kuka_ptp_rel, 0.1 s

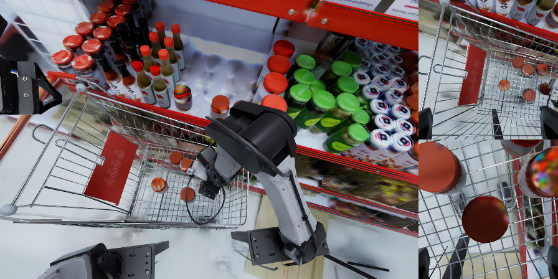R joints 35 137 40 18 -4 -26, 231 -51 -182, 12 18 -98, 88 -48 2, 91. L joints 11 76 99 -83 6 12, 275 265 319, 49 -1 -87, -5 -100 -1, 87. Camera 56 6 562, 44 -10 -89, -11 -99 5

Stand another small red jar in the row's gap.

R: PTP_REL {A1 -0.03, A2 1.48, A3 0.57, A4 1.09, A5 -0.09, A6 0.00}
R: GRIP(91.9)
L: GRIP(86.5)
